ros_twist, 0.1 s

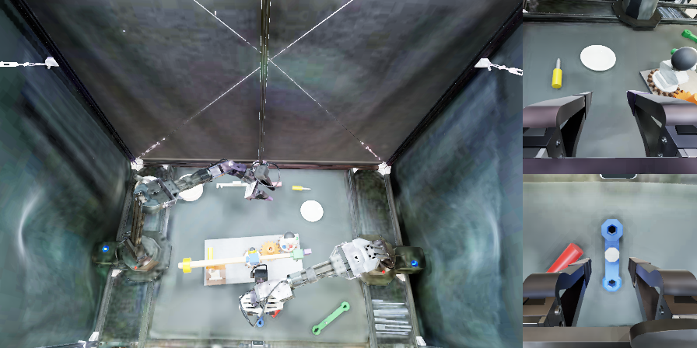R -201 -9 55, -21 -2 -98, -1 100 -1, 39. L 240 -45 125, -28 -79 -54, -96 23 15, 39. Camera -232 12 1256, 45 -1 -90, 1 -100 2

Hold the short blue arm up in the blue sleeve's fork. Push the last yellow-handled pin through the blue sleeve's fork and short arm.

right_twist: {linear: {x: -0.003, y: 0.001, z: 0.002}, angular: {x: 0.00, y: 0.00, z: 0.00}}
right_gripper: {position: 0.038}
left_twist: {linear: {x: 0.133, y: -0.146, z: -0.139}, angular: {x: -0.05, y: -0.20, z: 0.30}}
left_gripper: {position: 0.038}
